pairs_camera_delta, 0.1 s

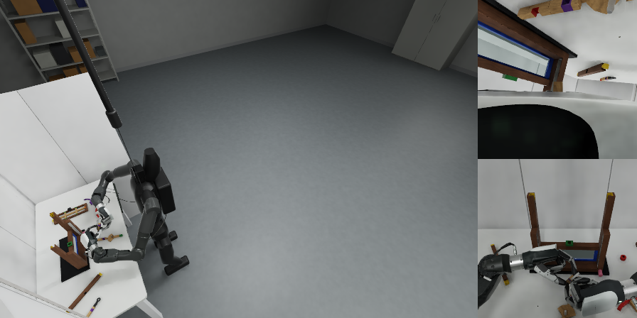R -999 505 1670, -36 89 -29, 93 37 -3, 11, tips -57 138 170, -52 171 165, -41 122 106, -58 127 97, -85 124 93. L -990 482 1647, 21 -45 87, -93 -36 4, 28, tips -6 128 185, -6 176 180, 5 124 115, 24 130 113, 45 130 116. Camera 1692, 0 -70 -72

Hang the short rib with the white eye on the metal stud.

R: position x=+0 y=+0 z=+0 rotation rx=-0.1 ry=+0.0 rz=+0.0 grip=-11 thumb thumb_x=+0 thumb_y=-1 thumb_z=+0 | L: position x=+1 y=-2 z=+8 rotation rx=+0.1 ry=+0.3 rz=+0.0 grip=-8 thumb thumb_x=+0 thumb_y=+2 thumb_z=-1 index index_x=+0 index_y=-2 index_z=-1
